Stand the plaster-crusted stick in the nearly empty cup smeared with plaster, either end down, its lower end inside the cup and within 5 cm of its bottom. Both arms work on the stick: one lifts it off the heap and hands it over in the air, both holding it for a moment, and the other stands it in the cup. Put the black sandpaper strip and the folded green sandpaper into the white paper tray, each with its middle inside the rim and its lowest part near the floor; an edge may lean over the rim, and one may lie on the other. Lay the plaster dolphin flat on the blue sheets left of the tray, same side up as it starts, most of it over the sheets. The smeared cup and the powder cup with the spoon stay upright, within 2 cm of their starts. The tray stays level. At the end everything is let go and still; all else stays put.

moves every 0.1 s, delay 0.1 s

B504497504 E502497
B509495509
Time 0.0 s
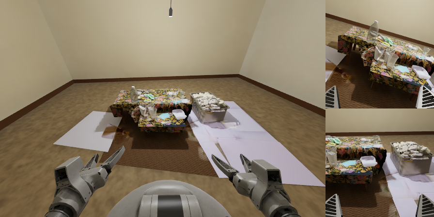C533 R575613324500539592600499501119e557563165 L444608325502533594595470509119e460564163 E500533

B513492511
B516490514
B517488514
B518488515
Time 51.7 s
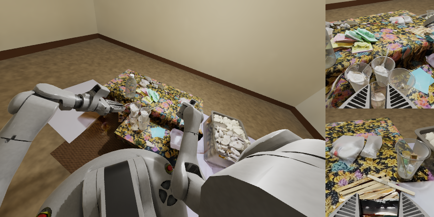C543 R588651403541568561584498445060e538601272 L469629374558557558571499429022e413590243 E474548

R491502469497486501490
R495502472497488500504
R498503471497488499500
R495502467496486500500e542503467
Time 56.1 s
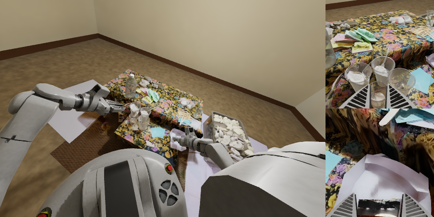C543 R576688370488580559598500520069e592593242 L469629374558557558571499429023e413590243 E474548

hold
R500494500
R500489500
R494481494499496499479
R490475488499493498479
R482477484498488497493
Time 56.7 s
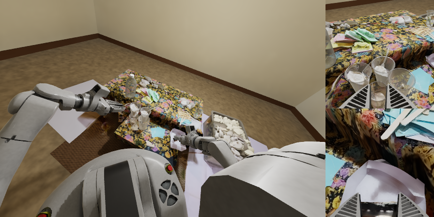C543 R576681370488580559597498523052e594591242 L469629374558557558571499429023e413590243 E474548

R474483480496484496500
R469490484495482495500
R465495488496481495500
R462498490496480495500
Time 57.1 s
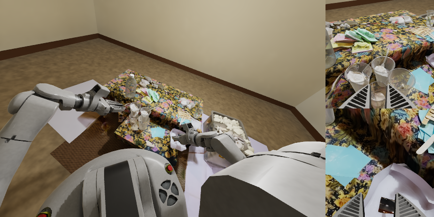C543 R566675364480583552590494544048e603586244 L469629374558557558571499429023e413590243 E474548

R464497493496481494500
R464497494496481493500
R463496495497480494500
R465495497497480494500
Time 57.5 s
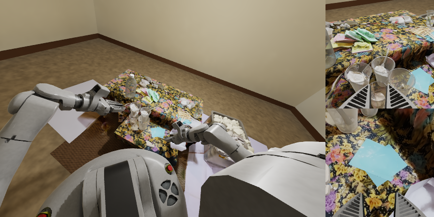C543 R550675359474588539574492567048e608583257 L469629374558557558571499429023e413590243 E474548

R466496497497481494500
R465494500498481494500
R465493501498481494500
R466492503498481495500
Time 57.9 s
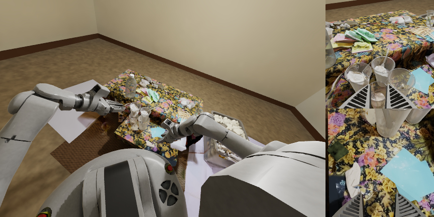C543 R536675354472593526552492585048e609580275 L469629374558557558571499429023e413590243 E474548

R466491505499481495500
R466490507499482495500
R464489509499482495500
R466491511500483496500e476492546
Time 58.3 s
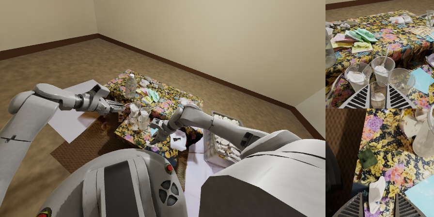C543 R522675350475596512525495597048e604578293 L469629374558557558571499429023e413590243 E474548

R468492511500485497500
R475493512501489498500
R478497509500491500500
R482503502499492500500
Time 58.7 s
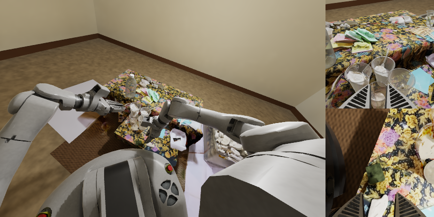C543 R513675351478597505506496600048e596576306 L469629374558557558571499429023e413590243 E474548

R485504501499493499500
R487504499499494499500
R489503500500495500500
R492503499500496500500
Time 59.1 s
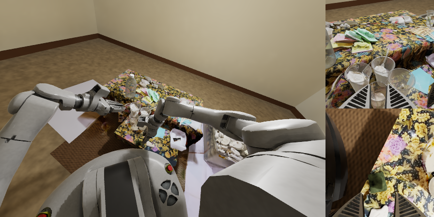C543 R508676351479598502497497600048e591576310 L469629374558557558571499429023e413590243 E474548

R493503497499496500500
R493503497499496500500
R493504498500496499500
R494504497500496499500
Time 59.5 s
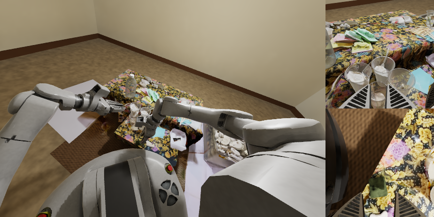C543 R506677351480598500492498600048e589576312 L469629374558557558571499429023e413590243 E474548

R495502498
R497501498
R499502497
R499502497
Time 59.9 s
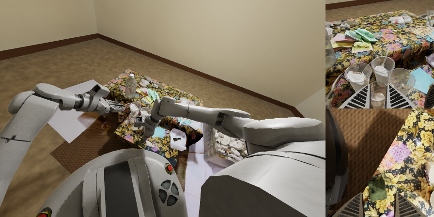C543 R504678351480598500490498599048e588576313 L469629374558557558571499429023e413590243 E474548

R499502497
R500502497
R500501498
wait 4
R498506499499498500500
R496512499499496500500
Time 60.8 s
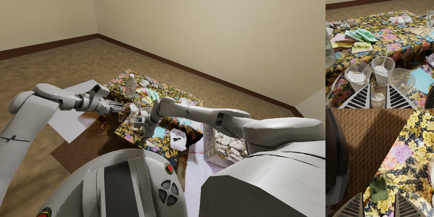C543 R504679350480598499489499599048e588576313 L469629374558557558571499429023e413590243 E474548

R495514501500496500500
R495513501501496501500
R495512500500496501500
R497511500
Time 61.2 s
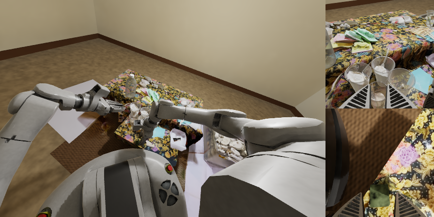C543 R503684350480598498483499598048e586577313 L469629374558557558571499429023e413590243 E474548

R497505500
R497504501500499500500
R498506501
R498506501
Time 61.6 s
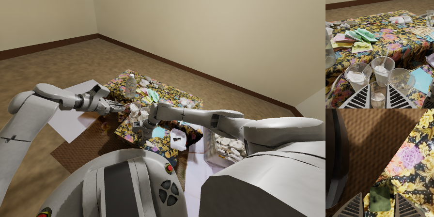C543 R502687350480598497481499598048e584578313 L469629374558557558571499429023e413590243 E474548

R498505500
R498505500
R499505500
R500504499
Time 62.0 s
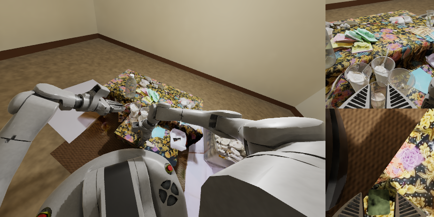C543 R501689350480598497480499598048e583579312 L469629374558557558571499429023e413590243 E474548

R500503499
R500502500
hold
hold
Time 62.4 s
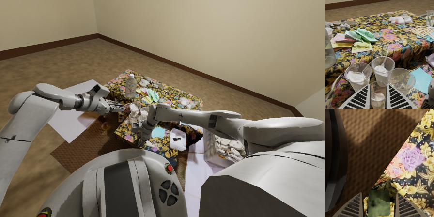C543 R501689350480598497480499598048e583579312 L469629374558557558571499429023e413590243 E474548

hold
R500501500500499500475
R500501500500499500475
R501500500500500500489
R502500500500500499493
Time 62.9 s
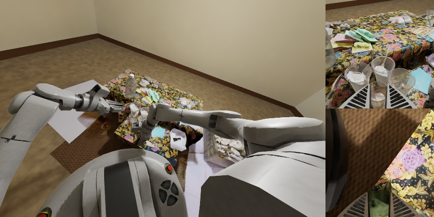C543 R501689350480598497480499598031e583579312 L469629374558557558571499429023e413590243 E474548

R502499499500500499493
R500499500500500500493
hold
hold
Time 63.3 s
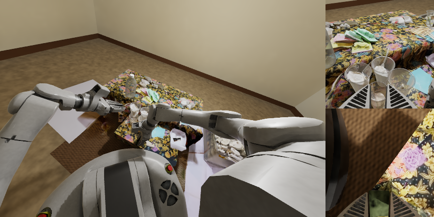C543 R501689350480598497479499598031e584579312 L469629374558557558571499429023e413590243 E474548

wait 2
R501495501
R502490501500501500490
R511479503500505500490
R518470506500508500504
R529476506500510500500
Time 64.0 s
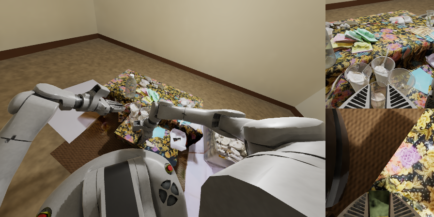C543 R504683351480598498483499599031e587577312 L469629374558557558571499429023e413590243 E474548

R534484506500512500490
R535490504499512499490
R535496503499512499504
R537499504500513499500
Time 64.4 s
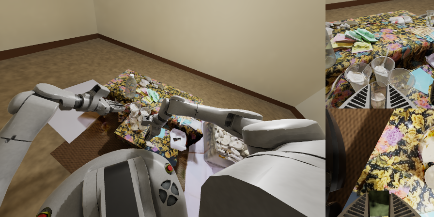C543 R515676354479598501499498600031e596572309 L469629374558557558571499429023e413590243 E474548

R539502503499513499490
R540503502499513499490
R540503503499514499504
R539503502499513499500
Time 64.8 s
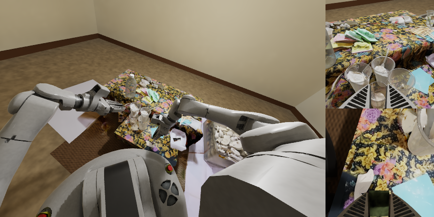C543 R529675358480598506518498598031e604569304 L469629374558557558571499429023e413590243 E474548

R539503503499513499490
R539503504499513500490e514495484
R540503504499513500504e513496483
R540508495497514499500
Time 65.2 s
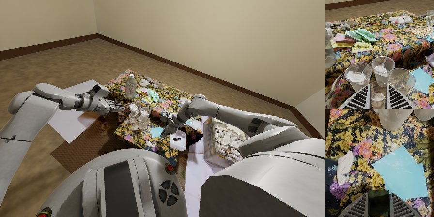C543 R544674363481598510536497593031e610565299 L469629374558557558571499429023e413590243 E474548

R539507498498514499490
R538504502499513499490
R538509502499511499504
R535512502499509500500e504506486
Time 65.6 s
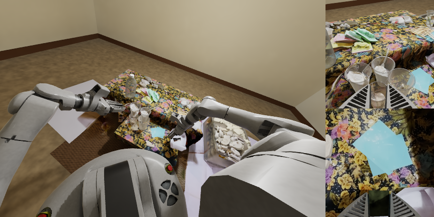C543 R559675364484598512553498585031e614562294 L469629374558557558571499429023e413590243 E474548

R528511502499508500490e500512485
R521519493497506500490
R515516497499503500504
R510512502
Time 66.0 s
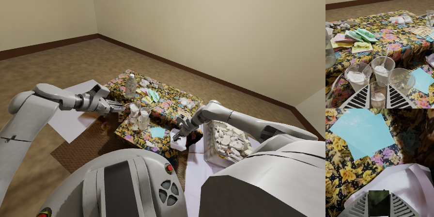C543 R569680366485598513561499579031e615565290 L469629374558557558571499429023e413590243 E474548

R508511500499501500490e496512494
R506509499e495514494
R502506501500501501504
R503505501
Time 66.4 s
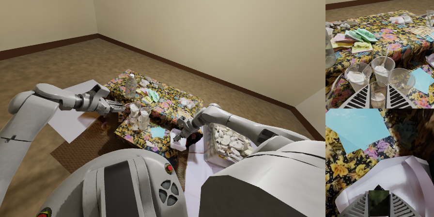C543 R572684366485598513562499579031e614568288 L469629374558557558571499429023e413590243 E474548

R503504502500500500490
R503505501
R502503501500500500504e497508496
R501502501e497508495
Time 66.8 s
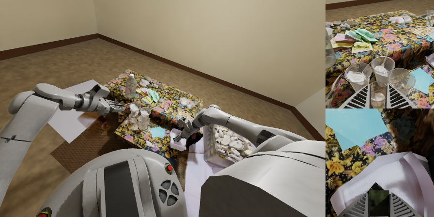C543 R574685367485598513562499579031e613569288 L469629374558557558571499429023e413590243 E474548

R501504498500501501490
R501502499
R500500501500501500504
hold
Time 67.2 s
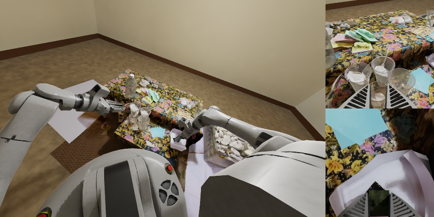C543 R574687366485598513562499579031e613571286 L469629374558557558571499429023e413590243 E474548

R500499502500500500490
hold
R500500501500500500504
hold
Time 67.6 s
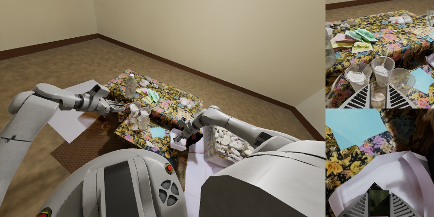C543 R574686367485598513562499578031e612571286 L469629374558557558571499429023e413590243 E474548

R500501499500500500490
hold
R500500499500500500504
hold
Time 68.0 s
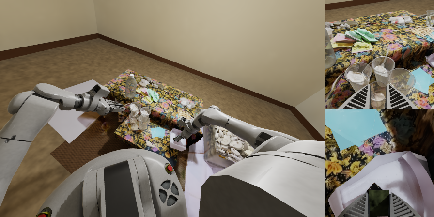C543 R574686366485598513562499578031e612571287 L469629374558557558571499429023e413590243 E474548

R500500500500500500490
hold
R500500501500500500504
R500500501500500500515
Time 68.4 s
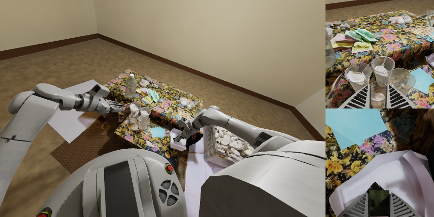C543 R574686366485598513562499578031e612571286 L469629374558557558571499429023e413590243 E474548

R500500500500500500515
R500500500500500500510
R500500500
hold
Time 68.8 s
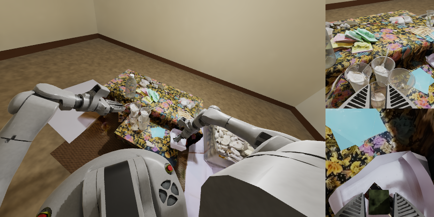C543 R574686366485598513562499578044e612571287 L469629374558557558571499429023e413590243 E474548

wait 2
R500495500
R500489499
R491478496500500501500
R484472491501499501500
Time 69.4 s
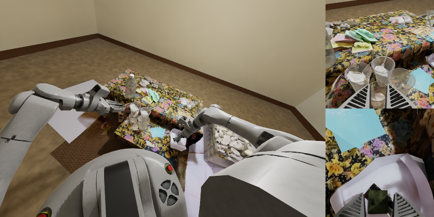C543 R573682367484598514562499578044e613570286 L469629374558557558571499429023e413590243 E474548

R476480486501498502500
R471490481500498503500e499509487
R468491483501499504500e497513487
R467495484502499504500
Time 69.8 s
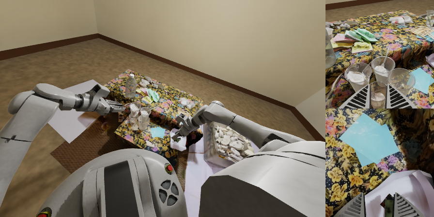C543 R563674364481597517560498580044e615569283 L469629374558557558571499429023e413590243 E474548

R466499483501499504500
R464499484501499504500
R474499489501499503500
R473500488501498503500
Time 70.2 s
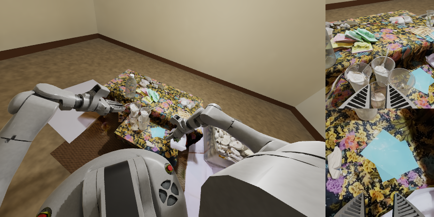C543 R551673359476595519559498581044e613574279 L469629374558557558571499429023e413590243 E474548

R468500486502498504500e497505495
R463499485502498504500e497506495
R474500489501499503500
R476502491501499503500
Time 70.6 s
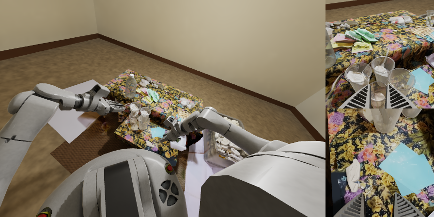C543 R539672354472593522557498582044e611577277 L469629374558557558571499429023e413590243 E474548

R476505489501499503500
R476505490502499503500
R481503494502499503500e500501498
R484503494e501498501
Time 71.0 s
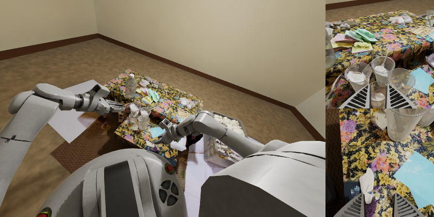C543 R530674351468592523556499583044e609580275 L469629374558557558571499429023e413590243 E474548

R489504495501499501500
R491504497
R493504497501499502500
R494504499
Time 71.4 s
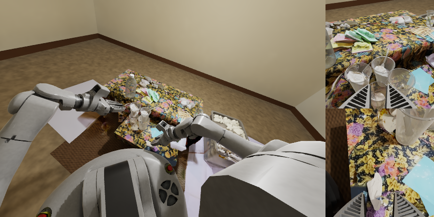C543 R526676349466591524555499583044e609580274 L469629374558557558571499429023e413590243 E474548

R496505496
R495505496
R495504499
R497503499501500501500
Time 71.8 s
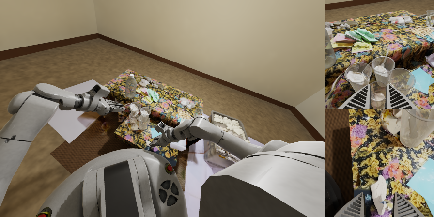C543 R524677348464590524555499584044e609580274 L469629374558557558571499429023e413590243 E474548

Re503497501
Re502497503
R500501498
R499501497
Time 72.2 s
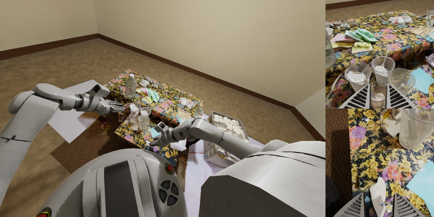C543 R524677349464590526555498584044e610580274 L469629374558557558571499429023e413590243 E474548

R499502497
R499501498
hold
hold
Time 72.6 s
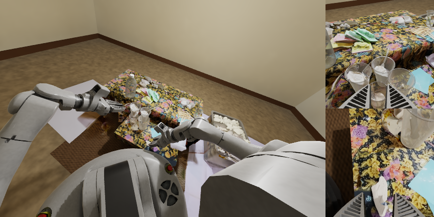C543 R524678348464590525555499584044e609580274 L469629374558557558571499429023e413590243 E474548

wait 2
R498506501
R496511503499502500500
R494512508500503500500
R494512509501503500500
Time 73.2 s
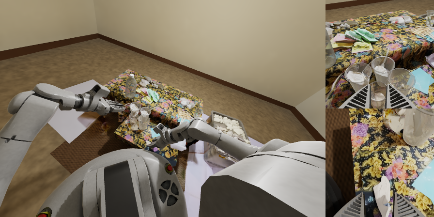C543 R522681347464590524556500583044e608582274 L469629374558557558571499429023e413590243 E474548

R495510508
R496508507501502500500
R497504507
R497504505
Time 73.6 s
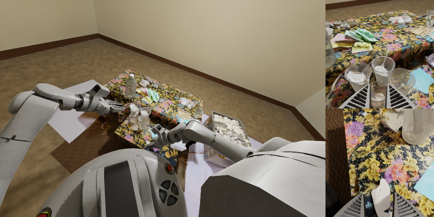C543 R521685349465590525558500581044e604585274 L469629374558557558571499429023e413590243 E474548

R498504505
R497504505
R497504505
R498503504
